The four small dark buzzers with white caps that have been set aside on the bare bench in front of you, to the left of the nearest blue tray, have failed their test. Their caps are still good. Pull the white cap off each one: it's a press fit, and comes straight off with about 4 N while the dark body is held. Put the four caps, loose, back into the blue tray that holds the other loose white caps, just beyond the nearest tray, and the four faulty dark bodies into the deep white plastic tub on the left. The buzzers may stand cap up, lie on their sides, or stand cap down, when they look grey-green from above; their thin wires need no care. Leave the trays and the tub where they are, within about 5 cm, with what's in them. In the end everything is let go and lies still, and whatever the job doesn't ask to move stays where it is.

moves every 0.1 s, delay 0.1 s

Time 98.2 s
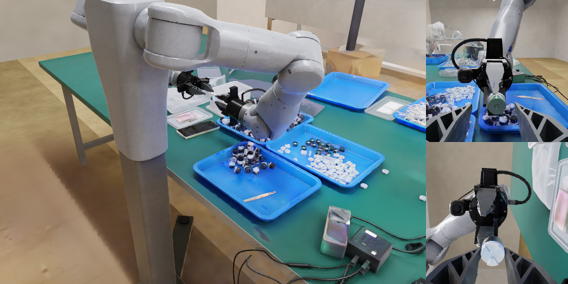C531 R506623536436501577501600500018e553560440 L501622541563501423423500437037e410564572

R500498501 L503500497
L503501497
R500498501 L503501497
R501498501 L502501496e497506497
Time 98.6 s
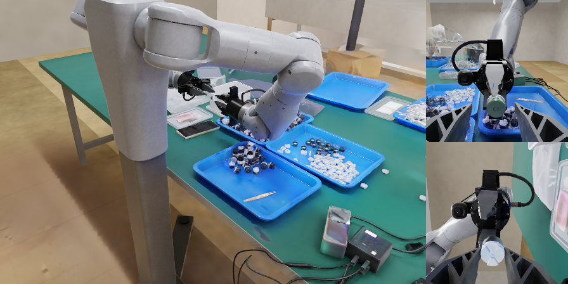C531 R506622536437501577500600500018e553560440 L502622540564500423423500436037e411565572

R501499501 L502501496e497507497
L503501497
L502501497
L502501496
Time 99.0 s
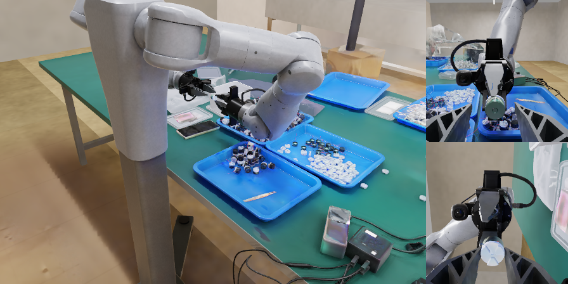C531 R506622536437500578500600500018e553560440 L503622539564500423423500436037e410567572

L503501496
L503501496
L503501496
L502501497e498505498
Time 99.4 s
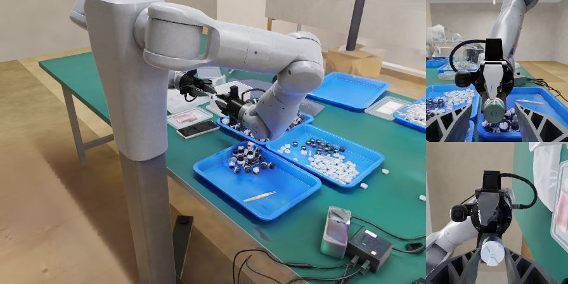C531 R506622536437500578500600500018e553560440 L504622538564499423423500436037e410567571

L501501498e497505498
hold
hold
hold
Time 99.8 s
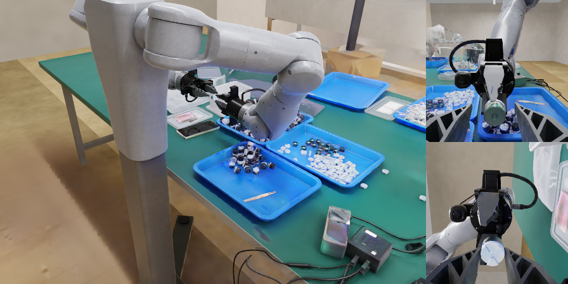C531 R506622536437500578500600500018e553560440 L505622537564499423423500436037e410568571

hold
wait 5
L500501500500500500463
L500501500500500500463
L500500500500500500477
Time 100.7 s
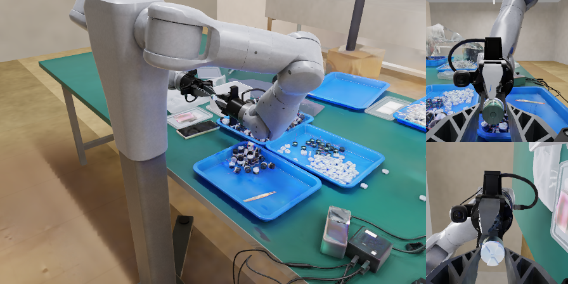C531 R506622536437500578500600500018e553560440 L505622537564500423423500436018e410568571

L500500500500500500482
L500500500500500500482
L500500500500500500482
R501500499 L499500501
R502500498 L498500502
R503500496 L497500504
R503501497 L498501504
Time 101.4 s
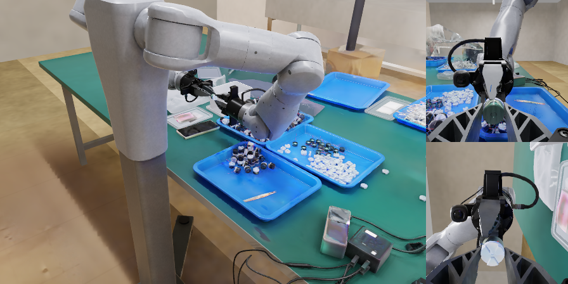C531 R506622536436500577500600500018e553560440 L504622537563499422422500437018e410568571

R505502496 L498502505
R506502495 L497502507
R507502494 L496502508e494504497
R508503494 L496503509e493504497
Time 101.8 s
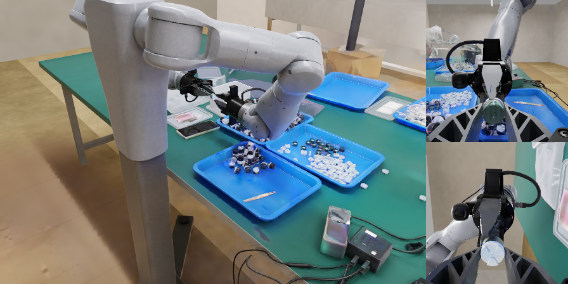C531 R505621536436499577500600501018e553560440 L504621537562498422422500438018e410568571

R508504494 L496504510
R507505495 L496505509
R501501498
R500501499
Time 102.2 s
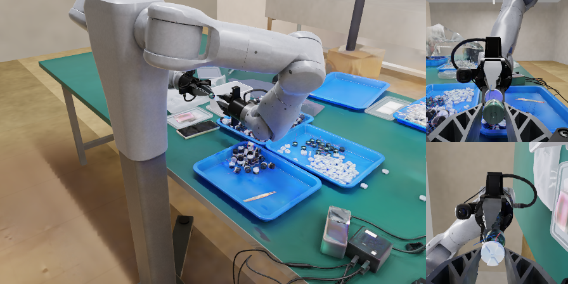C531 R507622534437500578500600500018e553559438 L503622539564500423423500436018e408568570

R500502499
R500502499
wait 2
R504502495498499497490 L498500505504500503490
R508503492497497494490 L495501511507500506490
R512502493497497493490 L498500515508500506490
R513503494496497492490 L502501515509500506490
R512504495496498493490 L503500513508500505490
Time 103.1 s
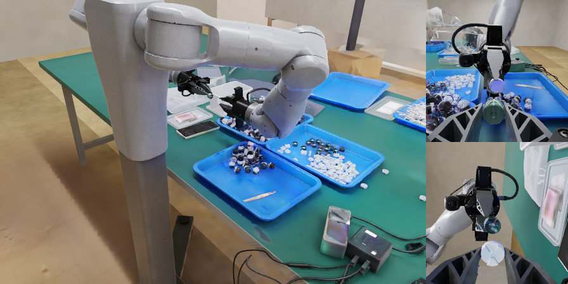C531 R510624531434509575508600496018e554556437 L502624543563513423423499437018e406565571

R512503496497498494490 L504500513507500505490
R511505495497497493490 L504502513507500506490
R512505496497497493490 L505501513507500505490
R512504496497497493490 L505501513507500505490
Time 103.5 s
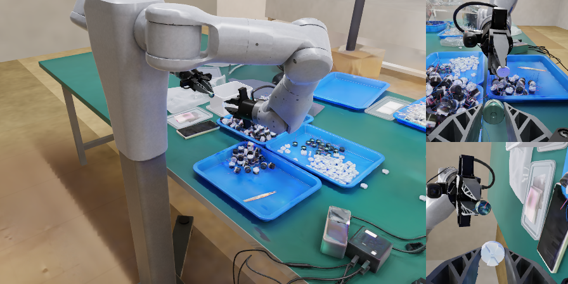C531 R515626529432520571519598491018e555552436 L503625549561528426423499437018e406562572

R512505495496497493490 L505502514508500505490
R512504496497498493490 L505501513507500505490
R512504496497498493490 L505501513507500505490
R513505495496497493490 L505502514508500506490
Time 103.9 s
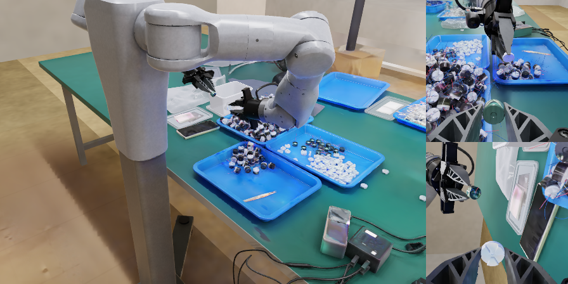C531 R519628527432528567527595487018e555549436 L504626553558539428423499437018e407560573

R512504496497498493490 L505501513507500505490
R512504497497498493490 L505501512507500505490
R511505495497497493490 L505503513507500506490
R511505496497497493490 L506501513507500505490
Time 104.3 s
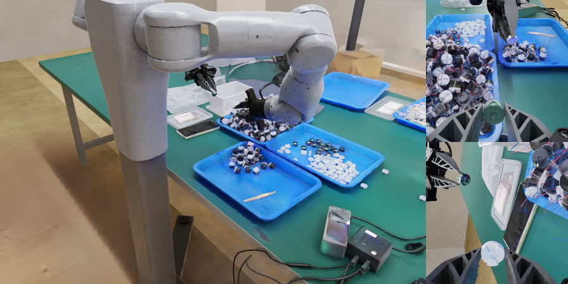C531 R523631524433538563537592484018e555545436 L506628559554551433423499437018e408558574

R510504496497497493490 L505501513507500505490
R511504496496497493490 L505502513507500505490e505500501
R511504497497497493490 L505501512507500505490e506501501
R511504497497497493490 L505501512507500505490
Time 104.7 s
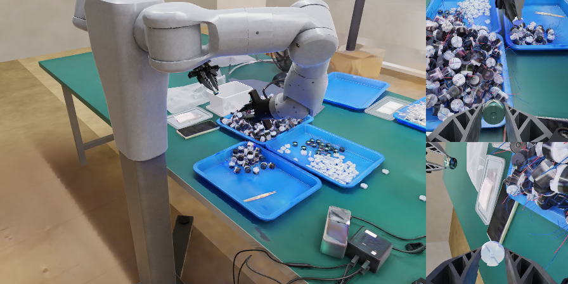C531 R528633522434548558546587481018e555542437 L507629564550562439423500436018e411557574

R511505495496497493490 L505502513507500506490
R511504496497497493490 L506500512506500505490
R511504497497497493490 L505501512507501505490
R511505496496497493490 L504502513508500506490
